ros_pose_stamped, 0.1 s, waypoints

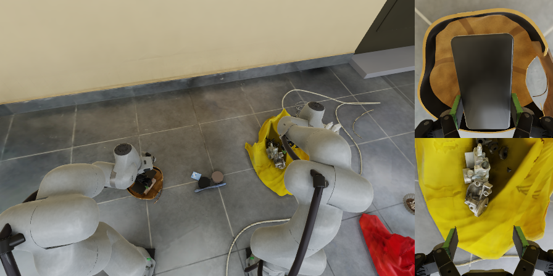R 527 -485 176, 0 0 -100, 42 -91 0, 82. L 362 309 91, 1 -2 -100, -46 -89 1, 70. Camera -128 4 1224, 57 -3 -82, -1 -100 3
right_pose: {position: {x: 0.5272, y: -0.4854, z: 0.1757}, orientation: {x: 0.977, y: 0.214, z: 0.002, w: 0.000}}
right_gripper: {position: 0.0824}
left_pose: {position: {x: 0.3622, y: 0.3092, z: 0.0912}, orientation: {x: 0.971, y: -0.238, z: 0.005, w: 0.008}}
left_gripper: {position: 0.0695}

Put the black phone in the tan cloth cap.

right_pose: {position: {x: 0.5269, y: -0.4849, z: 0.1758}, orientation: {x: 0.977, y: 0.215, z: 0.001, w: 0.001}}
right_gripper: {position: 0.0828}
left_pose: {position: {x: 0.3656, y: 0.3097, z: 0.0598}, orientation: {x: 0.970, y: -0.244, z: 0.002, w: -0.001}}
left_gripper: {position: 0.0298}
